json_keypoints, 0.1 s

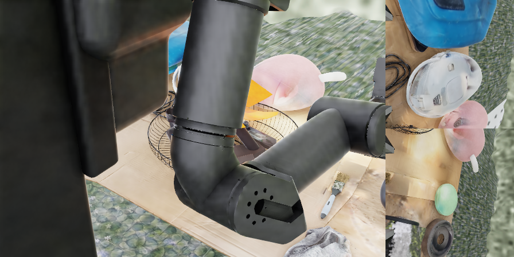R 382 -327 203, 81 22 -55, 27 -96 1, 89. L 408 402 187, 73 -24 -64, -19 -97 16, 96. Camera -496 -546 756, 65 52 -55, 62 -79 0
{"right": {"points": [285.6, -354.1, 268.6, 367.7, -275.1, 202.4, 396.9, -379.8, 203.0]}, "left": {"points": [320.5, 430.7, 264.4, 396.7, 345.1, 196.2, 418.4, 458.0, 178.0]}}

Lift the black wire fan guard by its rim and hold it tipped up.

{"right": {"points": [246.4, -354.2, 265.4, 329.6, -280.0, 198.6, 356.6, -376.1, 200.1]}, "left": {"points": [300.8, 407.1, 262.0, 380.2, 325.3, 194.4, 391.9, 434.2, 169.6]}}
